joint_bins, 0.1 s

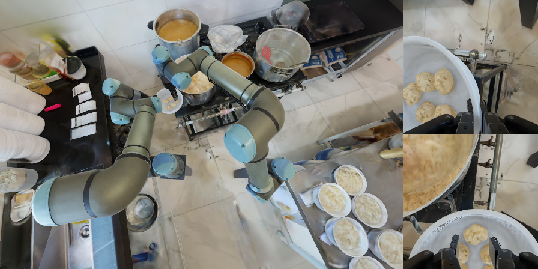R joints 134 -57 66 -99 -89 -70, 413 298 186, -3 0 -100, -91 -42 2, 41. L joints 102 -104 133 -127 -114 -16, 358 405 158, 20 -36 -91, -40 82 -41, 9. Camera -70 92 971, 29 3 -96, 4 -100 -2

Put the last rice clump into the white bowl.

129 127 116 141 128 129 120 128 128 128 128 128 128 22
